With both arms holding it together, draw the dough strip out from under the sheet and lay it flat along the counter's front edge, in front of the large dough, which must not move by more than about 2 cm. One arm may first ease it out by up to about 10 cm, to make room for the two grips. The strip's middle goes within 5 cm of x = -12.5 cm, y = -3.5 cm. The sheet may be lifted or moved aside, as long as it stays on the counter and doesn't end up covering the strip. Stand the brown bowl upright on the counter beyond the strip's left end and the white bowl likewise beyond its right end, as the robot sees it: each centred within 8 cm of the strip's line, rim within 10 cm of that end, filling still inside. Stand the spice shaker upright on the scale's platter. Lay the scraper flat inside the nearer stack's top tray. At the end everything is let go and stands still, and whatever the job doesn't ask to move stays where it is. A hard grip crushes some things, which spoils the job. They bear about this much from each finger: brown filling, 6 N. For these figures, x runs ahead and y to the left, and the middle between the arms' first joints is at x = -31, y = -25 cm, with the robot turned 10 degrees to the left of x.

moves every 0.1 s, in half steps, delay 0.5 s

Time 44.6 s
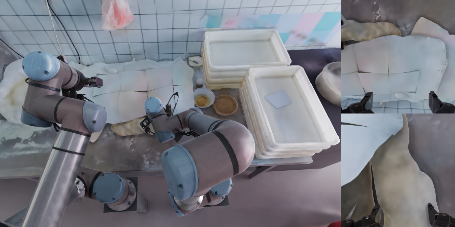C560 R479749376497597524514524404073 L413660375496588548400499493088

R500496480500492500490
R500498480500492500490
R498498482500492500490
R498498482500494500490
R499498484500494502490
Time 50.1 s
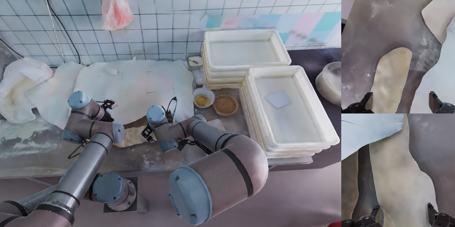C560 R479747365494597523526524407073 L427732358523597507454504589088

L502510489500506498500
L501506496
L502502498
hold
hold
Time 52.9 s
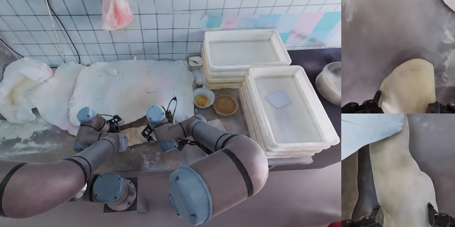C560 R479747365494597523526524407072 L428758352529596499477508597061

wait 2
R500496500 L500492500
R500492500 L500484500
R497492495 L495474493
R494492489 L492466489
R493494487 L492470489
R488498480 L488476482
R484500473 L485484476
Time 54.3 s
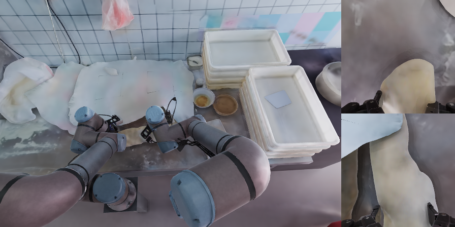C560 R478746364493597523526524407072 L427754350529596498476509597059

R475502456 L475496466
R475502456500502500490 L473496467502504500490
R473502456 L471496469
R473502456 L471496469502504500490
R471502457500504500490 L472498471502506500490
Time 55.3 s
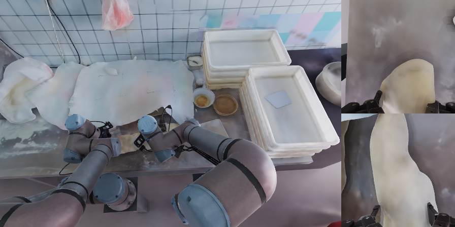C560 R471746353494597524525525406073 L420753339529596498478509597059

R464500464500508498490 L462496485502508502490
R465500466500508498490 L461496487502510502490
R463500467500510498490 L461496489502510500490
R461502469500510500490 L460496494502512500490
R461502469500512500490 L458496496500512500490
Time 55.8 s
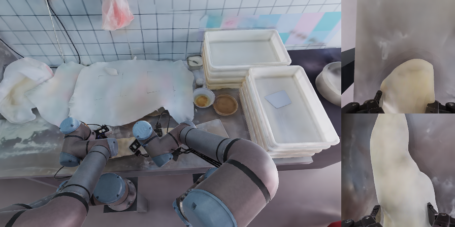C560 R466746347494597524522524406072 L415754335529596496481509598059

R460502473500512500490 L458496502500514500490
R458502474498514500490 L456496505500514500490
R457500478498514500490 L455498511500516500490
R455500480498516500490 L454498515502516500490
R460500485500514500490 L460498516502514500490
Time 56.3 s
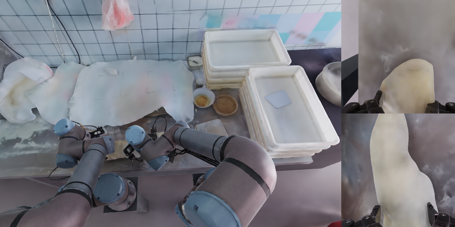C560 R461746342496597524518524405072 L409753332528596496486509599059

R465500489500512500490 L467498517502514500490
R476510493500508500490 L476506513502510500490
R485518495 L486512511500506500490
R491522496 L491516508
R496522499 L495516505
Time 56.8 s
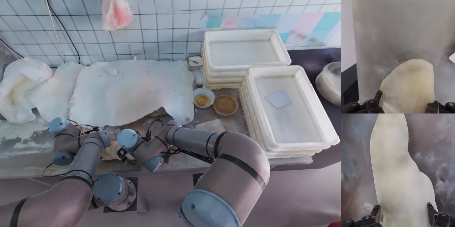C560 R455746338497597524511524404072 L403753333528596493493509599059

R498516498500500500515 L499512504500500500529
R499512496500500500515 L500508502502500500529
R499508496500500500515 L500504502502500500529
R499506496500500500515 L500502502502500500530
R500504498500500500515 L500500502500500500529
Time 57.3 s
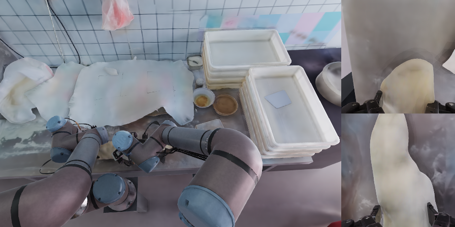C560 R452748337498597524506524403073 L399755334528596492498509600059

R502504498 L500500500500500500515
hold
hold
hold
hold
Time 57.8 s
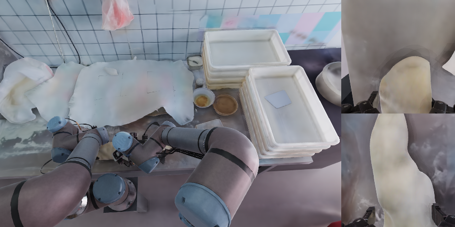C560 R451749337498597525506525403087 L399756335528596492498508600080

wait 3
R502492502 L498488500
R506482501 L496478501
R508474500 L494468501
R511464502 L492460502
R511460504 L492456502
R509462504 L492458500
R509462504 L492458500
R511462502 L492456500
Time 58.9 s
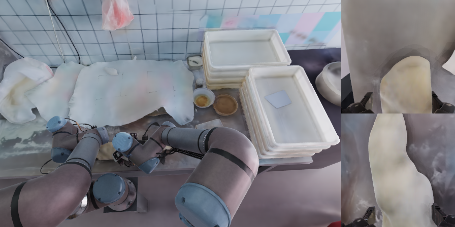C560 R452749337499597524506524403087 L399755335528596492498508600088

R511460502 L492454500
R509464502 L492458500
R509464502500500500460 L492460500500500500460
R509464502500500500460 L492460500500500500460
R509464502500500500460 L492460500500500500460
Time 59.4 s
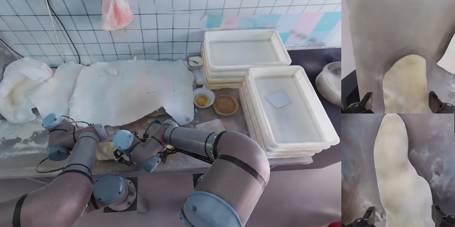C560 R454744337499597524506524403087 L398749335528596492498508600088

R511462504 L492458500
R507470503500500502460 L494468501500500500460
R505478503500500502472 L496478501500500500460
R502486502500500502484 L498488500500500500474
R500492502500500500484 L498494500500500500477
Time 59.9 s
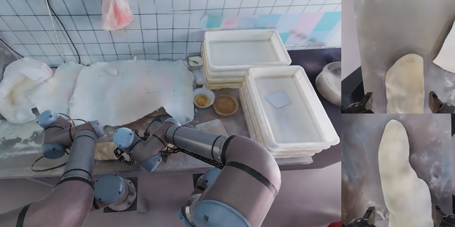C560 R455739337499597524506524403081 L397743335528596492498508600084

R498494502500500500493 L500496500500500500481
R498496502 L500498500500500500491
hold
hold
hold
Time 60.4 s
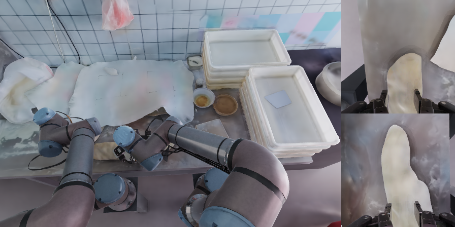C560 R457736337499597524506524403036 L396738335528596492498509600039

hold
hold
R505502505
R517500523498502500500
R538500549
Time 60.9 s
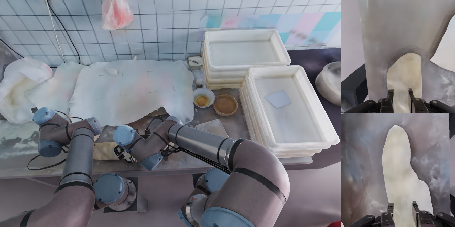C560 R456735337499597524506524403031 L396738335528596492498509600025

R565498579496502503500
R595496605
R623494626497502505500
R650494639
R673494643501502504500
R691494639503504504500
R703494629505504503500
R708494611507504503500
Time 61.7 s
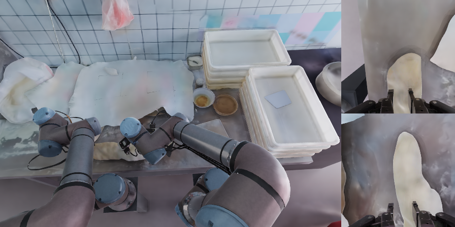C560 R463735346498597523505523403031 L396738335528596492498508600025

R704494594509502502500
R692494574510502500500
R673494557510502500500
R643496541510502498500
R607498525506502499500
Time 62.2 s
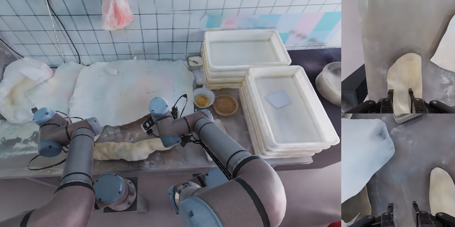C560 R488733368497597524503524403031 L396738335528596492498509600025

R568500515
R540500506
R519502502
R508502498
R504502497
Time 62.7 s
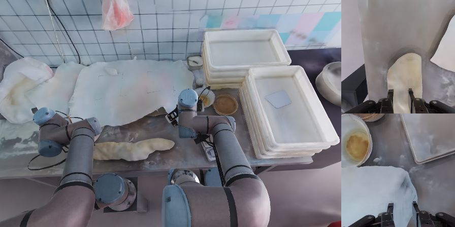C560 R516732379496596528502528404031 L396738335528596492498509600025

R502502498
hold
hold
hold
hold
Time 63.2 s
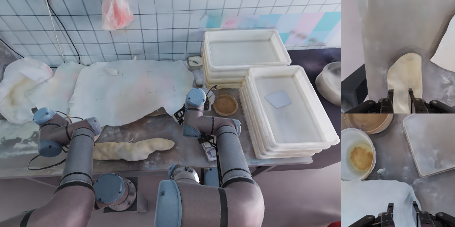C560 R523732381497596529502530404031 L396738335528596492498509600025

R511504514502500500500
R542516549508504498500
R587530589514510497500
R630544619518514496500
R653552624520516496500
R642548606517514495500
R607534575513510495500
R568520545509506496500
R538510525506504499500
R519504513
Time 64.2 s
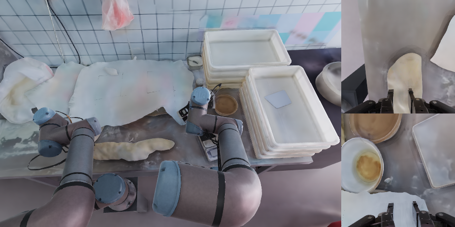C560 R531735389499594533499533406031 L396738335528596492498509600025

R509502506
R505500503
hold
hold
hold
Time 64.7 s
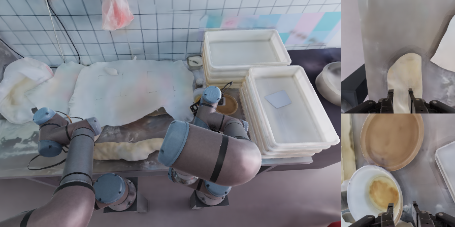C560 R546740400502592539495540408031 L396738335528596492498509600025

hold
R498508502
R499518506
R500526510
R498532513
R499534515
R501536514
R501536514
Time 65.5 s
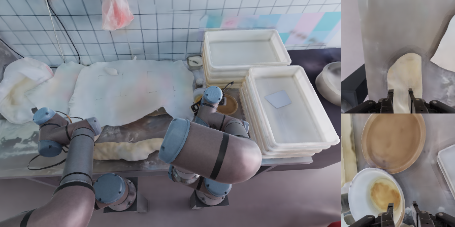C560 R547741400502592540494540409031 L396738335528596492498509600025

R501536514
R500532512
R500526510
R499518506500500500469
R499512504500500500469
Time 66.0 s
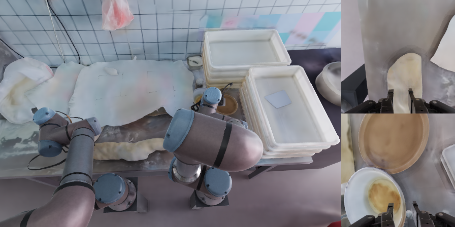C560 R547746402502592540494540409031 L396738335528596492498509600025

R498506502500500500469
hold
R498502500500500498481
R498500500500500498493
R500500500498500498493
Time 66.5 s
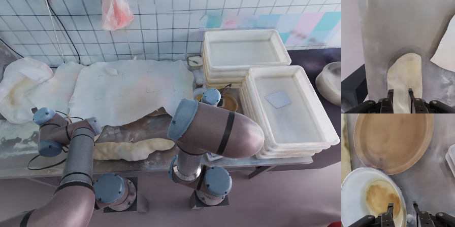C560 R547749404502592540494540409031 L396738335528596492498509600025

R500500500498500500493
hold
hold
hold
hold
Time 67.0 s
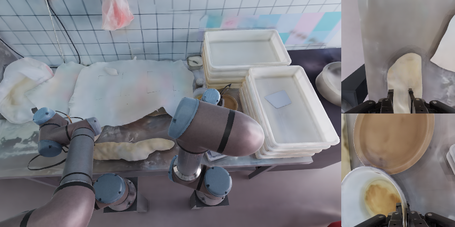C560 R547750404503592540494540409007 L396738335528596492498509600025

R502494498
R502488498
R505480497
R507470496
R510462500
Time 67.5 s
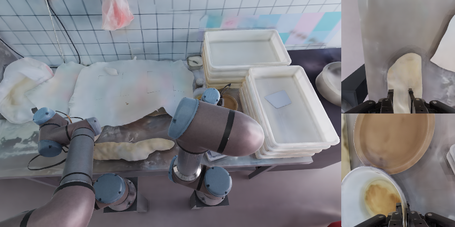C560 R547750404503592540494540408007 L396738335528596492498509600025

R512458500
R512456500
R512456498
R512456498
R512456498
R512456498
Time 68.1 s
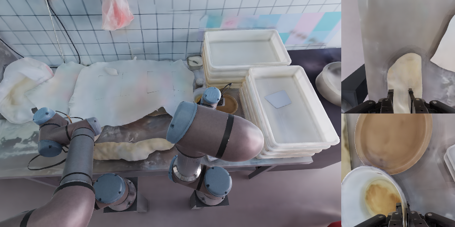C560 R547748403502592539494539408007 L396738335528596492498509600025

R512456498
R510464500
R508474500
R506482501
R504488501
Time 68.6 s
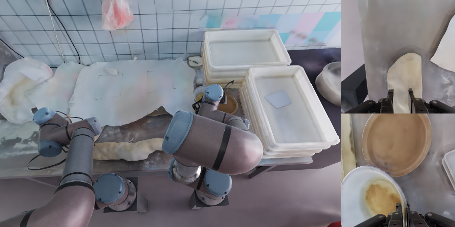C560 R549742403502592539494539408007 L396738335528596492498509600025

R504492501
R503494504
R503494504
R503496504
hold
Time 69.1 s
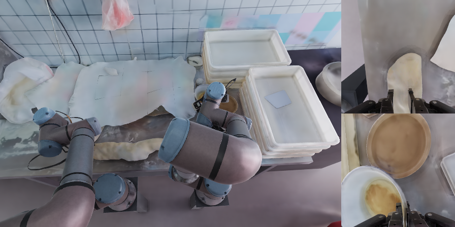C560 R550738402502592539494539408007 L396738335528596492498509600025

hold
hold
hold
hold
hold
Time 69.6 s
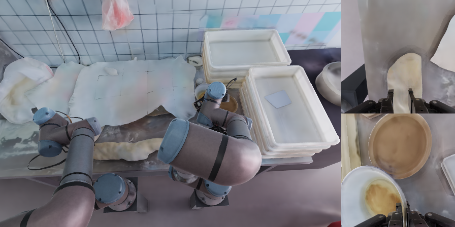C560 R550737402502592539494539408007 L396738335528596492498509600025

R495498497
R488490490498506500493
R478478480496514501493
R463462467494522501493
R452446453494532501493
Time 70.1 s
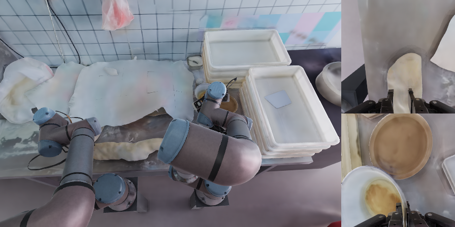C560 R550737403502592540494540408007 L396738335528596492498509600025

R442432436494540501493
R438420423494546501493
R435410409496550499493
R437404398498554498493
R441402389499554496493
R449404386503552495493
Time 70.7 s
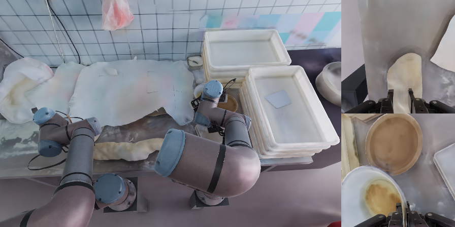C560 R546733399505593537486538408007 L396738335528596492498509600025

R457412388505548495493
R467422396507542495493
R476436413507536496493
R485452434505526497493
R491468457504518497493
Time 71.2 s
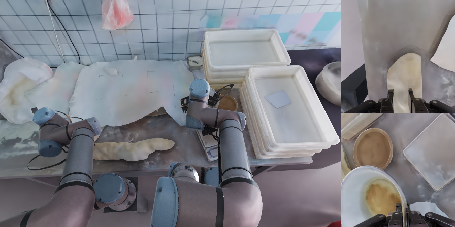C560 R537719386514593533463536414007 L396738335528596492498509600025

R495482475502510498493
R497490486
R498496492
R499498496
hold
